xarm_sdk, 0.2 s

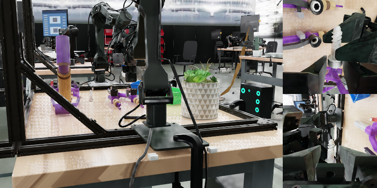R 42 54 176, -7 97 -23, -1 -23 -97, 32. L 16 58 181, -15 -61 -78, 8 -79 60, 20. Camera -283 -1223 269, 30 94 -17, 95 -30 0
right.set_servo_cartesian([42.5, 54.1, 176.1, -103.2, 1.4, 4.0])
right.set_gripper_position(340)
left.set_servo_cartesian([16.2, 57.6, 181.1, 142.4, 9.7, -1.4])
left.set_gripper_position(213)

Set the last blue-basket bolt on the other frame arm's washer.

right.set_servo_cartesian([41.4, 54.5, 175.7, -103.1, 1.4, 4.1])
right.set_gripper_position(0)
left.set_servo_cartesian([17.0, 57.4, 181.0, 142.5, 9.0, -0.9])
left.set_gripper_position(0)
